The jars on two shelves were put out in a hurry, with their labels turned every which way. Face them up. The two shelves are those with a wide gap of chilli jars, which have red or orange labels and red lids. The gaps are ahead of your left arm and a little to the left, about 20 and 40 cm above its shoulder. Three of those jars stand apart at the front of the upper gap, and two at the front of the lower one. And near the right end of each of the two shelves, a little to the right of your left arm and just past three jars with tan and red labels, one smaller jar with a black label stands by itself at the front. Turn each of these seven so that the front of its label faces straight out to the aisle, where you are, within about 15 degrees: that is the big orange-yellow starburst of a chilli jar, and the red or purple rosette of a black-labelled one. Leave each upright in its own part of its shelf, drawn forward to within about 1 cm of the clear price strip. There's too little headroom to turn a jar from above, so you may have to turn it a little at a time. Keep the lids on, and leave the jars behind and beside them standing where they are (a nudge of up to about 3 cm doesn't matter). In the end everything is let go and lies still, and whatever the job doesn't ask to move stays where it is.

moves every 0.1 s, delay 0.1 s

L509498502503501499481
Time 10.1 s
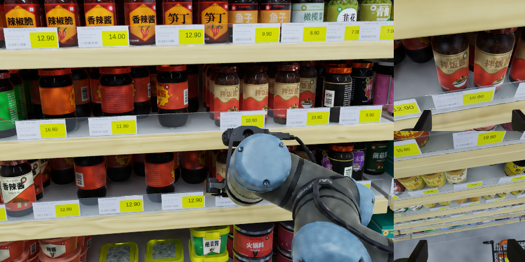C516 R750589434500587549600501497088 L522588440502553585600502496087

L518497505505502497481
L536494510511505497482
L546492512514508497500
L555490512517510498500
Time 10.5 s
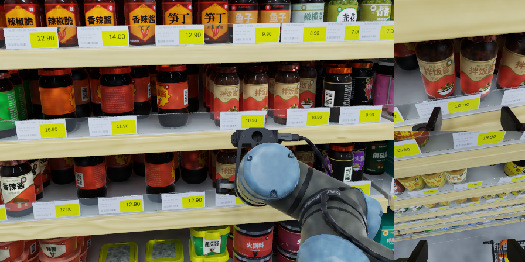C516 R750589434500587549600501497088 L530587442507545589600500492068

L555489511517510497500
L556490508517510496500
L550491506516510496500
L536494503511507496500
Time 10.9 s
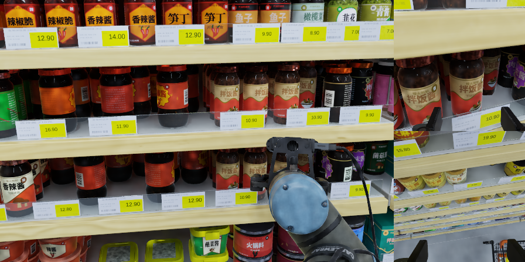C516 R750589434500587549600501497088 L549583446519525595598501480068

L534495501510507496500
L524496500506504497500
L534496500509507497500
L521496500506504498500
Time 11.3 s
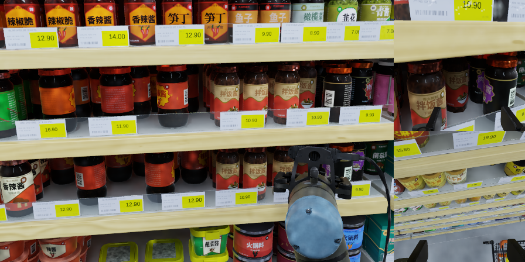C516 R750589434500587549600501497088 L561581447528512595596500472068

L529496499508505496500
L527495499508504497500
L529496499508505496500
L519498500506504498500
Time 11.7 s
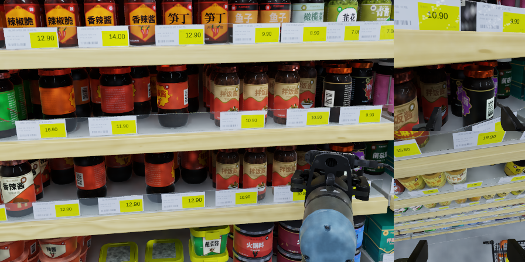C516 R750589434500587549600501497088 L571579447534501594594500466068

L508499500502502499500
L504500500
hold
hold
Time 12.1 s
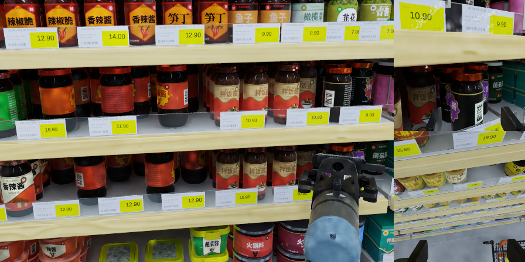C516 R750589434500587549600501497088 L575579447536498593593500464068

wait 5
L502500506
L504500511
L506500516
L506500515
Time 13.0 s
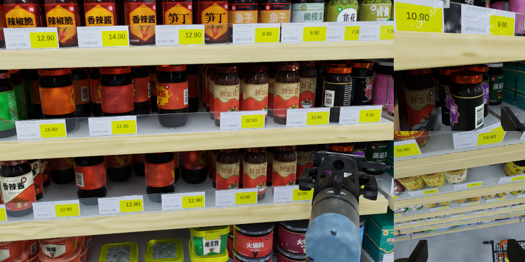C516 R750589434500587549600501497088 L576578450536498593593500464068

L506501515500499499500
L506501515
L506501516
L506500516
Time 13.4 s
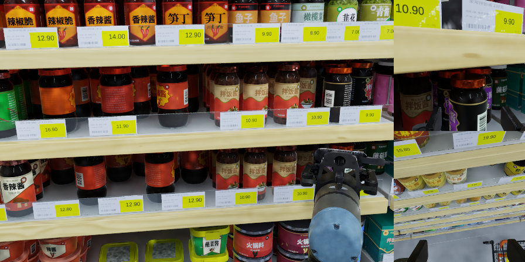C516 R750589434500587549600501497088 L578578455535498594594500465068

L506501515
L506500515
L506501516
L504500511
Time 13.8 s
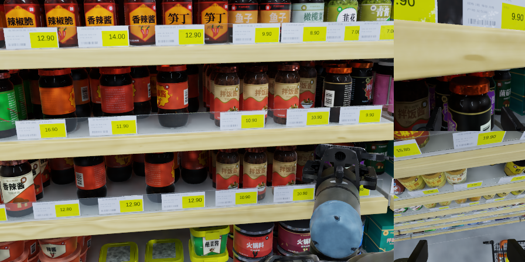C516 R750589434500587549600501497088 L580578461535498594594500465068

L504501510
L504500510
L506501514
L505501513
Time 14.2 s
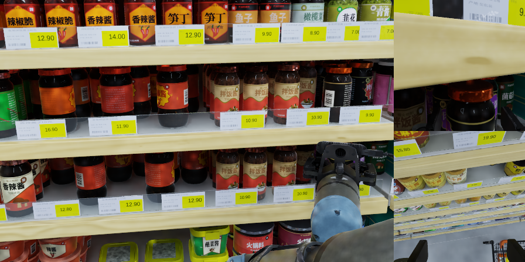C516 R750589434500587549600501497088 L581578465535498594594500465068

L503501509
L503500507
L503500507
L503500506500500500477
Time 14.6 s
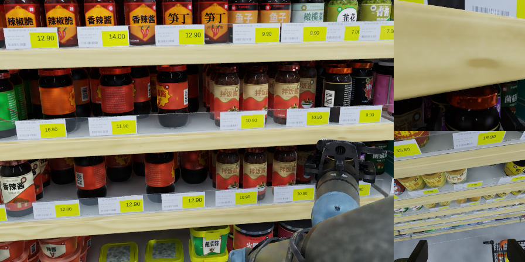C516 R750589434500587549600501497088 L583578468535498594594500465068

L501501503500500500477
L499499500500496500478
L498497500500491500487
L498498501500484500487
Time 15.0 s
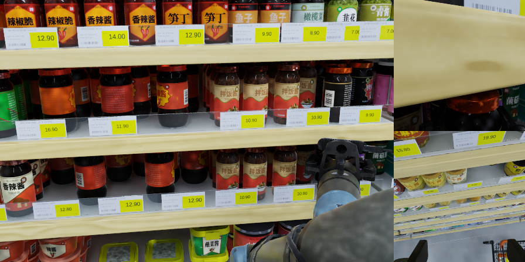C516 R750589434500587549600501497088 L583578469533498594595500467059

L498498501500481500487
L498500500500479500490
L497499500500479500490
L497500500500479500490
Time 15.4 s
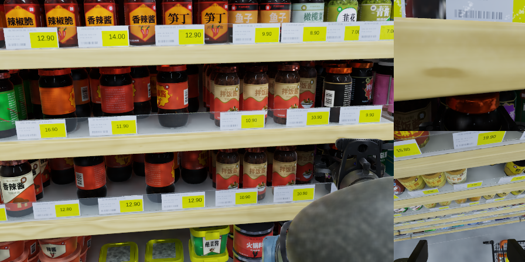C516 R750589434500587549600501497088 L582578469509498600600500490059

L497500500500479500490
L497500499500479500490
L498500499501479500490
L497500499501479500490
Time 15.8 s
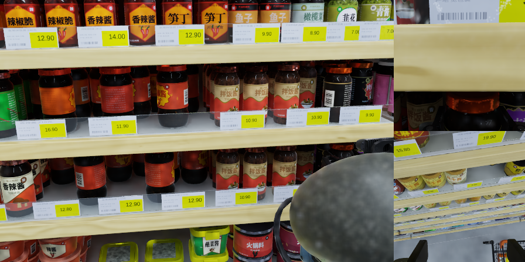C516 R750589434500587549600501497088 L581577469483498598598500517059

L498501499500479500490
L497501499500479500490
L498501499500479500490
L498503499500482500490
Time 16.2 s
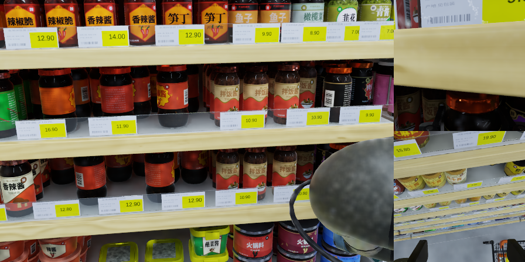C516 R750589434500587549600501497088 L580577469457497590590500543059

L499504499500485500490
L499504500500492500514
L500502501500496500510
L500501501500504500510
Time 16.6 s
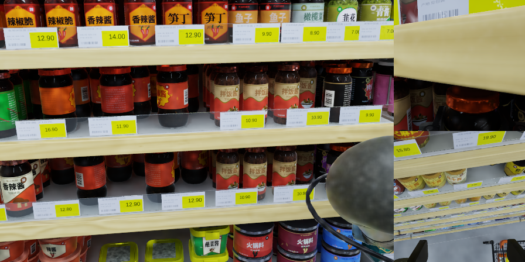C516 R750589434500587549600501497088 L579578468443497582582500557063

L501501501500509500500
L502501501500516500500
L502500501500519500500
L502500501500521500500
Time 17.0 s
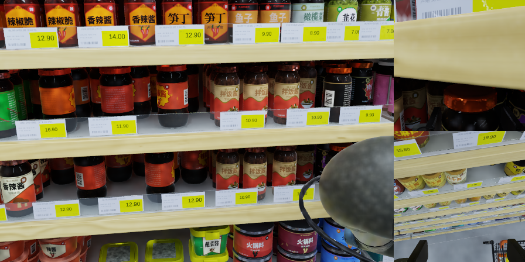C516 R750589434500587549600501497088 L580578469454497589589500546068

L502500501500521500500
L502501500500521500500
L502501500500521500500
L502501500500521500500
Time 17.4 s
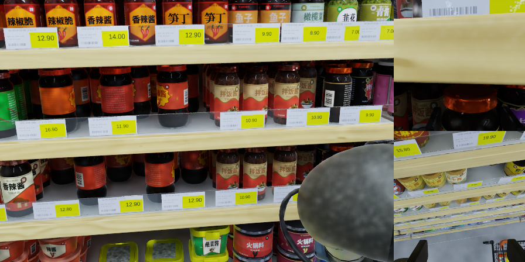C516 R750589434500587549600501497088 L581578469479497598598500521068

L502500500500521500500
L502501500500521500500
L502501499500522500500
L502501499499522500500
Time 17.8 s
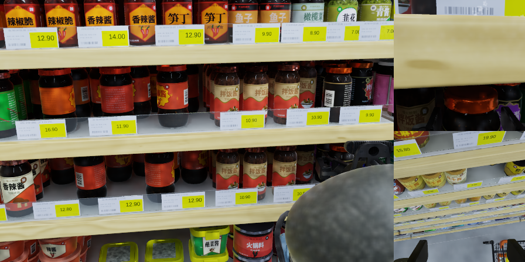C516 R750589434500587549600501497088 L582578469503497600600500497068

L502501499499521500500
L502501499499517499500
L502502499500514499500
L501501499500508500477
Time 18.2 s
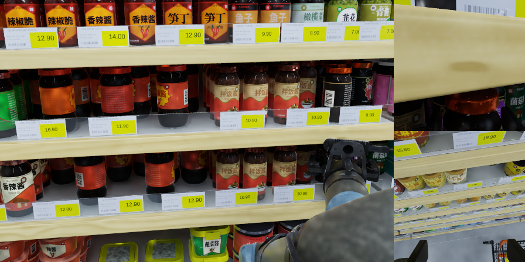C516 R750589434500587549600501497088 L583578469530498595595500470068

L500501500500504500477
L499499500500496500478
L498498501500491500487
L498498501500484500487
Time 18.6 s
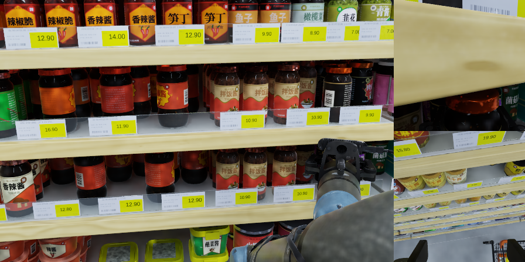C516 R750589434500587549600501497088 L583578469535498594594500465059

L497499502500481500487
L497500501500479500490
L497500500500479500490
L498500500500479500490
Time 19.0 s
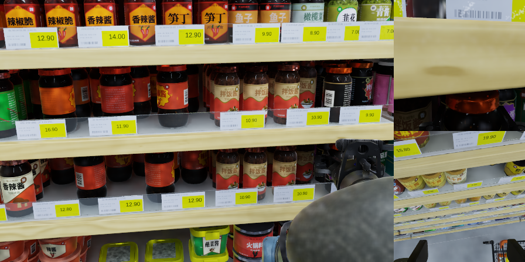C516 R750589434500587549600501497088 L582578469509498600600500491059

L498500500500479500490
L497500500500479500490
L497500499500479500490
L497500499500479500490
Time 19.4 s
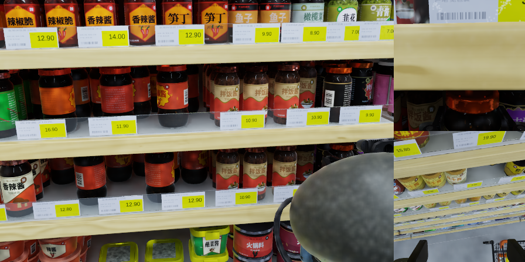C516 R750589434500587549600501497088 L581578469483498598598501517059

L498500499500479500490
L498501500500479500490
L498501499500479500490
L498502500500483500490
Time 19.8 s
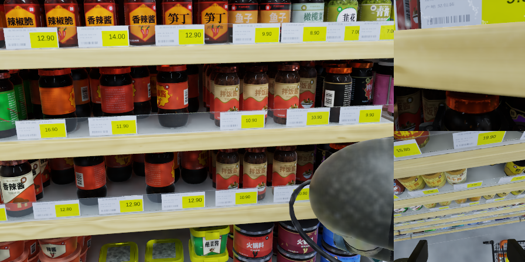C516 R750589434500587549600501497088 L580577469457498590590500543059

L499503499500488500490
L499504500500492500490
L500503500500495500490
L500502500500498500514
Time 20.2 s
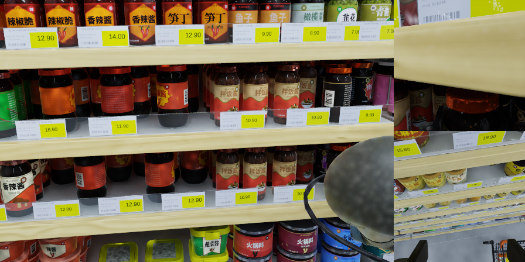C516 R750589434500587549600501497088 L579578468445498583583500555059

L500502500500499500510
L500501500500499500510
hold
hold
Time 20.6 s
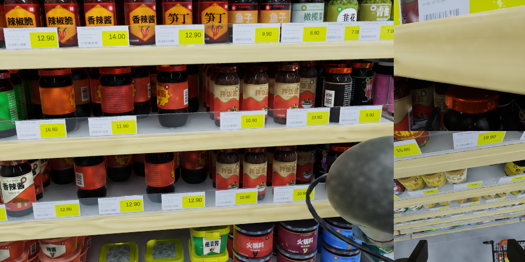C516 R750589434500587549600501497088 L579578468442498582582500558069

hold
hold
L506501492
L512501483
L523501466
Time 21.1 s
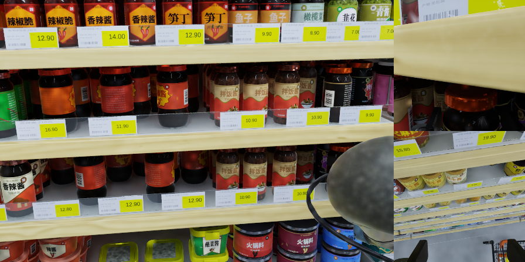C516 R750589434500587549600501497088 L580578467442498582582500558068

L529501455
L532494450
L529488453
L520475464
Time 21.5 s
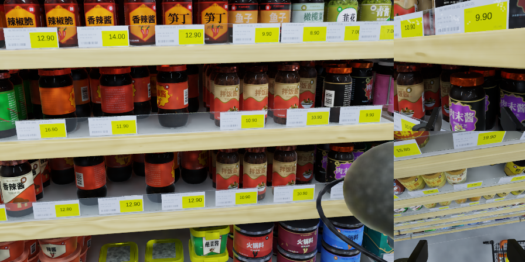C516 R750589434500587549600501497088 L589578454442498582582500558068

L513465472
L503449485501499499500
L499442492501498499500
L494436498
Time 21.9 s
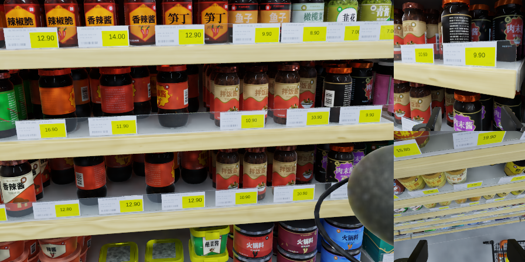C516 R750589434500587549600501497088 L596567443442497582582501558068

L493436499500498500500
L488441505
L485448511
L482465517
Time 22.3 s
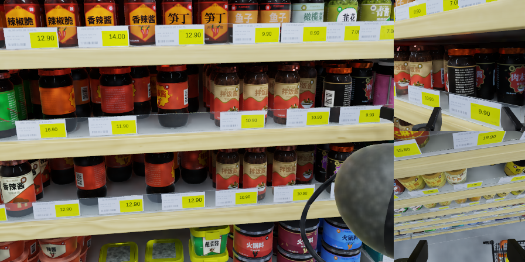C516 R750589434500587549600501497088 L594545443440497580580501560068

L483478518500499499500
L486491515
L489495511
L494497506
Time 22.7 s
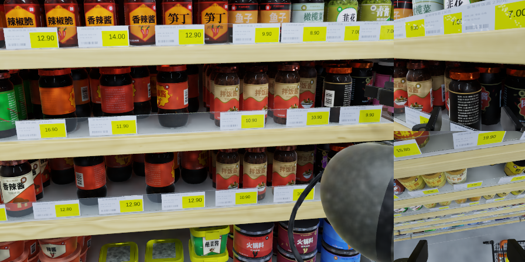C516 R750589434500587549600501497088 L588536449440498580580501560068

L496498502
hold
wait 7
L498500502500504500500
L495500503500508500500
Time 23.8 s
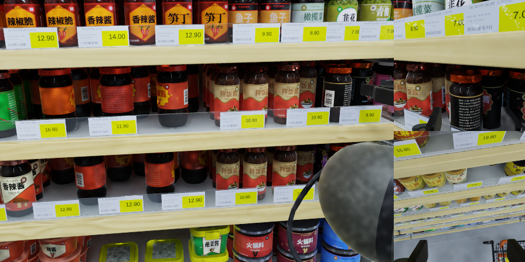C516 R750589434500587549600501497088 L587535451440498580580500560068

L492500506500516500500
L491500507500520500500
L490500507500522500500
L490499507500522500500
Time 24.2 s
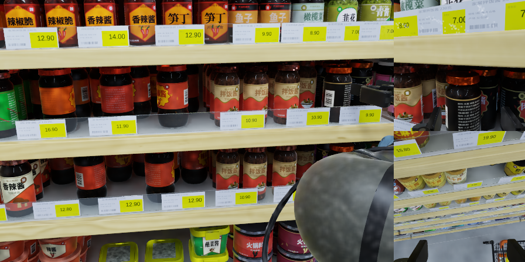C516 R750589434500587549600501497088 L584535452454498589589500547068

L490500507500522500500
L490500507500522500500
L490500507500522500500
L490500507500522500500
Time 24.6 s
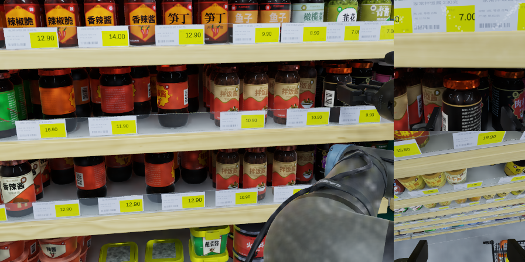C516 R750589434500587549600501497088 L580535455483498599599500517068

L490500507500522500500
L490501507500522500500
L492500510500520500500
L495501513500517500500
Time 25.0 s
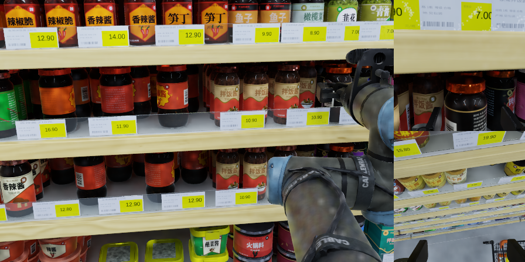C516 R750589434500587549600501497088 L577535457507498600600500493068

L497500514500513500500
L500501514500508500500
L502500514500504500500
L505500515
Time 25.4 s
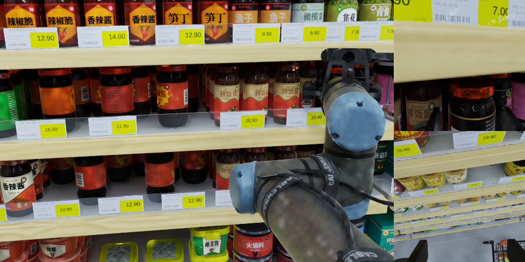C516 R750589434500587549600501497088 L575535462525498597597500475068

L504499513
L503500509500501500500
L503500508
L503500508
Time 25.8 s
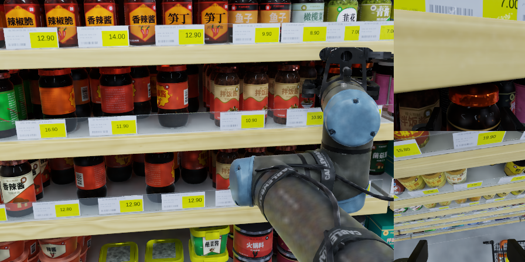C516 R750589434500587549600501497088 L576535466526498596596500474068

L503499508
L501499504500501500477
L501499501500501500477
L500498500500497500478
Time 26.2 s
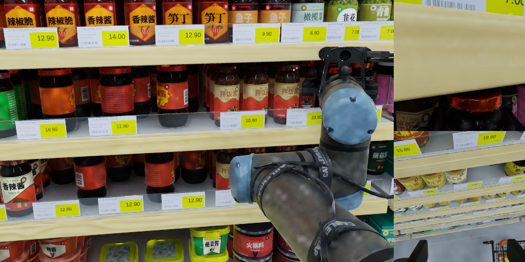C516 R750589434500587549600501497088 L576535468527498596596500473063

L500497500500491500487
L499497501500484500487
L498498501500481500487
L498498500500479500490
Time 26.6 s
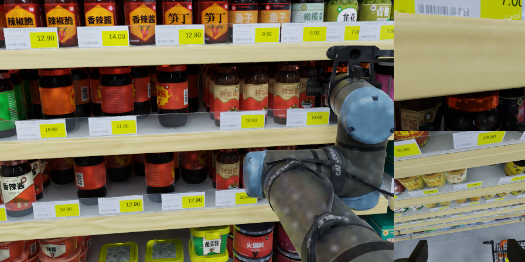C516 R750589434500587549600501497088 L576535468514498599599500486059

L498498500501479500490
L499498500501479500490
L498499500500479500490
L498499499500479500490
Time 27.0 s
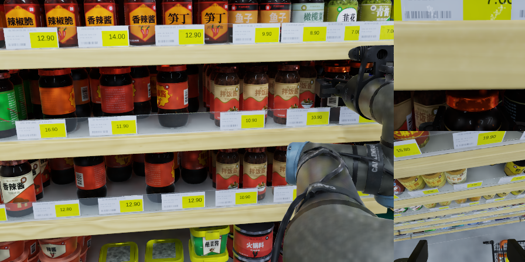C516 R750589434500587549600501497088 L575534468487498599599500513059

L498499499500479500490
L499499499501479500490
L499499499500479500490
L499501499500482500490
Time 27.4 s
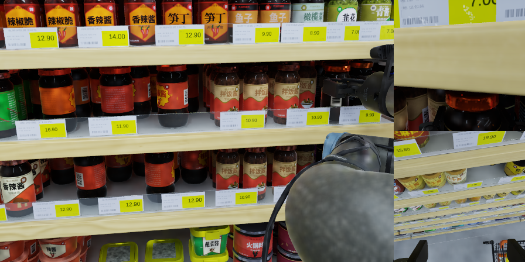C516 R750589434500587549600501497088 L574534468461498592592500539059

L499503499500486500490
L500503500500493500514
L501501500500496500510
L502500501500504500510
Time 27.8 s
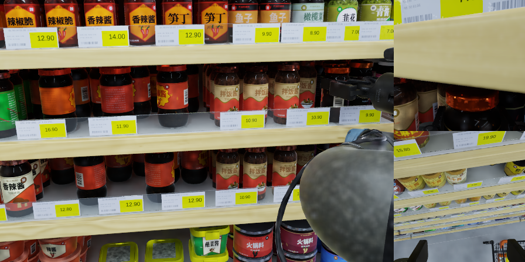C516 R750589434500587549600501497088 L573535467447498585585500553063

L503500501500509500500
L503501502500517500500
L503500501500520500500
L503500501500522500500
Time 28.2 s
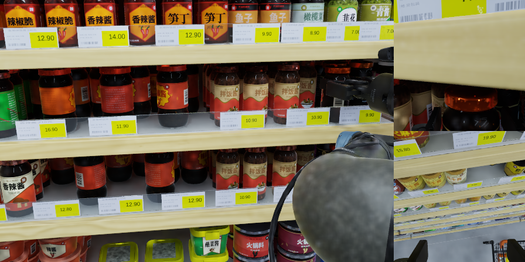C516 R750589434500587549600501497088 L574535468455498589589500545069

L504500501500522500500
L504500501500522500500
L504500500500522500500
L504500500500522500500
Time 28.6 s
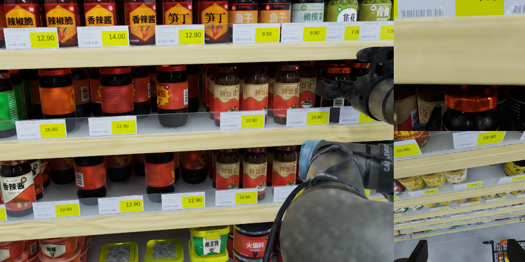C516 R750589434500587549600501497088 L575535468485497599599500515069

L504500500500522500500
L503501500500522500500
L503501500500522500500
L503501500500518500500
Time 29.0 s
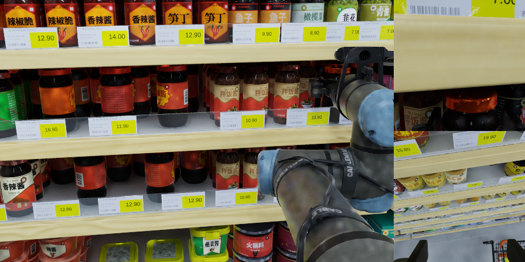C516 R750589434500587549600501497088 L576535468513497599599500487069

L503500500499515500500
L502501500499508499477
L500500500499504499477
L500498500500496500478
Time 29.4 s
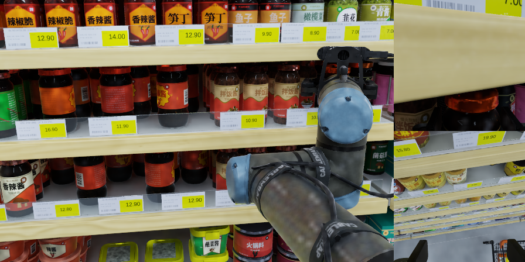C516 R750589434500587549600501497088 L577535468529498596596500471063

L499497500500491500487
L499497501500484500487
L498498501500481500487
L498498501500478500490
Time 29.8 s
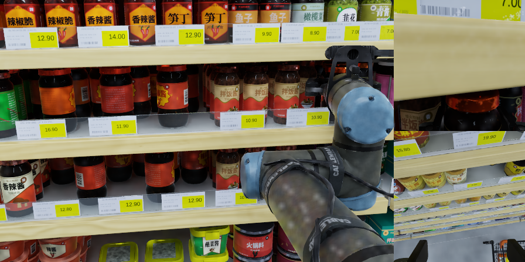C516 R750589434500587549600501497088 L576534468516498599599500484059

L497498500501478500490
L498498500501478500490
L498499500501479500490
L499499500500479500490
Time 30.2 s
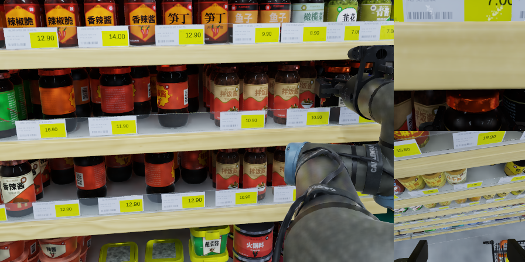C516 R750589434500587549600501497088 L575534468491498600600500509059

L498499499500479500490
L499499499500478500490
L498499499500478500490
L500501500500483500490
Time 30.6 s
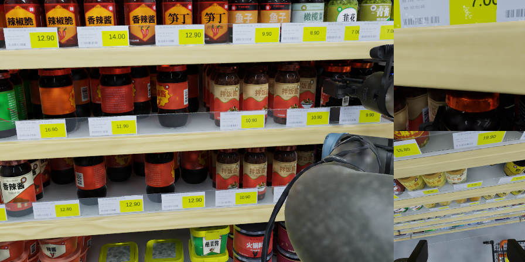C516 R750589434500587549600501497088 L574534467461498592592500539059

L500502500500489500490
L500503500500493500490
L500501500500495500490
L501500500501497500514
